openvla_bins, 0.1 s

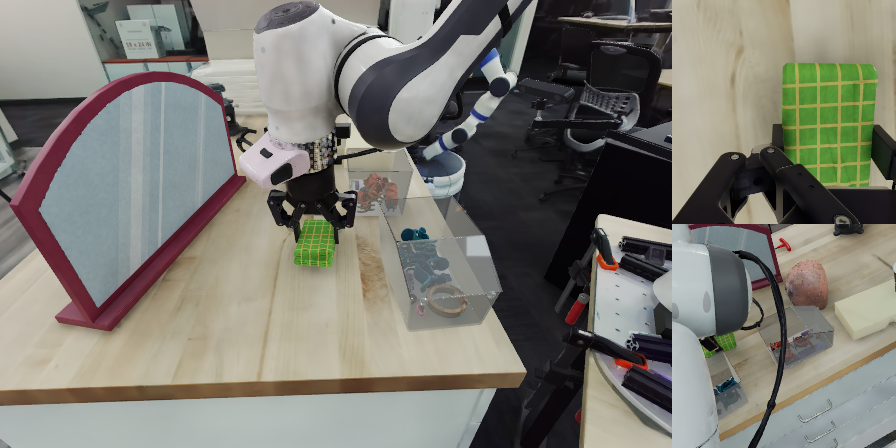R -32 22 587, 5 70 71, 99 3 -10, 64. Camera 393, -1 -83 -56

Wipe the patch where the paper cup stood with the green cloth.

128 132 131 128 128 128 69
